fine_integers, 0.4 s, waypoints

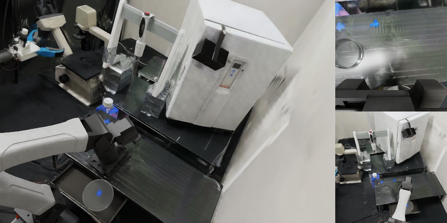R 169 -64 18, 38 -2 -92, -5 -100 0, 43. Camera -181 -294 699, 73 22 -64, 49 -82 28
16897,-6403,1793,30713,-791,6082,4313

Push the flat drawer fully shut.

16020,-6234,1179,30848,-940,5710,4414
